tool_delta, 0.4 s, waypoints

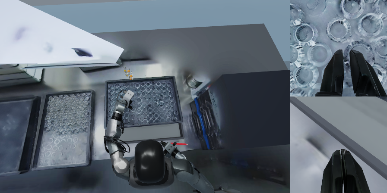R 126 1033 65, -65 48 60, 66 -3 75, 0. L -97 978 348, 31 84 44, 83 -2 -56, 9. Camera 1053, 1 93 37, 100 -1 0

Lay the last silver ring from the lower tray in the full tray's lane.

R501491501502500502500 L495498517500501502491
